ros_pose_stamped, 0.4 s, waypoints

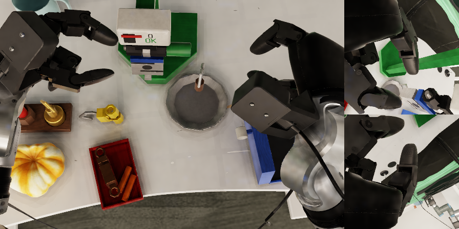R 315 -111 240, 50 45 -74, 87 -24 43, 22, tips 4 68 130, 2 98 125, -44 44 62. L 351 91 257, -19 -88 -44, -98 20 1, 38, tips 15 -58 131, 14 -101 134, -33 -36 59. Camera 65 55 777, 34 -6 -94, -18 -98 0
right_pose: {position: {x: 0.3147, y: -0.1113, z: 0.2400}, orientation: {x: -0.701, y: -0.615, z: -0.359, w: 0.007}}
right_gripper: {position: 0.0216}
right_thumb: {thumb_x: 0.0035, thumb_y: 0.0681, thumb_z: 0.1303}
right_index: {index_x: 0.0019, index_y: 0.0980, index_z: 0.1253}
right_middle: {middle_x: -0.0436, middle_y: 0.0444, middle_z: 0.0621}
left_pose: {position: {x: 0.3508, y: 0.0912, z: 0.2572}, orientation: {x: 0.538, y: -0.656, z: 0.330, w: 0.414}}
left_gripper: {position: 0.0380}
left_thumb: {thumb_x: 0.0151, thumb_y: -0.0575, thumb_z: 0.1312}
left_index: {index_x: 0.0142, index_y: -0.1015, index_z: 0.1340}
left_middle: {middle_x: -0.0327, middle_y: -0.0363, middle_z: 0.0589}

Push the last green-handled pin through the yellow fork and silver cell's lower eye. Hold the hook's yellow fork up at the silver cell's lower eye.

right_pose: {position: {x: 0.3091, y: -0.1826, z: 0.1770}, orientation: {x: -0.722, y: -0.619, z: -0.301, w: 0.070}}
right_gripper: {position: 0.0276}
right_thumb: {thumb_x: 0.0035, thumb_y: 0.0679, thumb_z: 0.1303}
right_index: {index_x: 0.0018, index_y: 0.0983, index_z: 0.1254}
right_middle: {middle_x: -0.0436, middle_y: 0.0444, middle_z: 0.0620}
left_pose: {position: {x: 0.3540, y: 0.1060, z: 0.2208}, orientation: {x: 0.585, y: -0.706, z: 0.250, w: 0.312}}
left_gripper: {position: 0.0438}
left_thumb: {thumb_x: 0.0152, thumb_y: -0.0578, thumb_z: 0.1312}
left_index: {index_x: 0.0143, index_y: -0.1014, index_z: 0.1340}
